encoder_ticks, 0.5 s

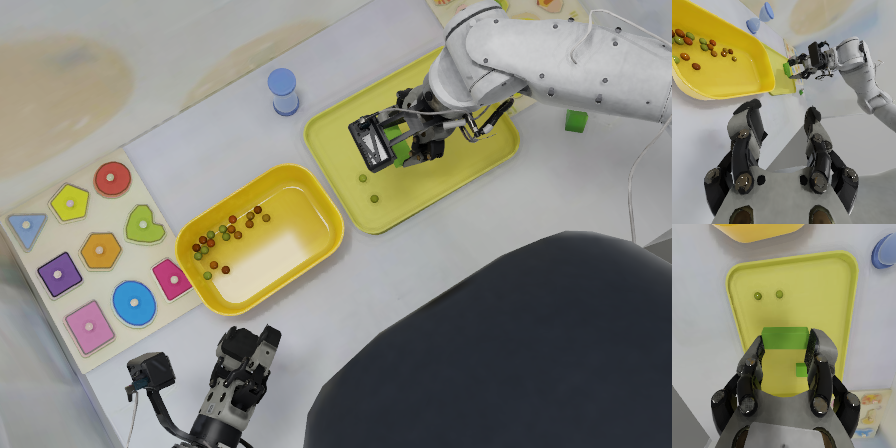R joints -26 -30 12 -96 -36 -41 47, 392 -219 70, 5 38 -92, 99 -13 0, 59. L joints 96 -22 -43 -126 -2 -12 10, 260 92 170, 56 -79 -25, -25 -45 86, 54. Camera 191 24 1025, 16 -10 -98, -55 -84 0
1748,1705,2179,957,1640,1576,2583,59,3146,1803,1554,616,2027,1913,2160,54

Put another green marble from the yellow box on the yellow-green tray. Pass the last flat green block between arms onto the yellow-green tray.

1801,1574,2127,1099,1631,1567,2767,46,3220,1950,1543,542,2092,1999,2324,55
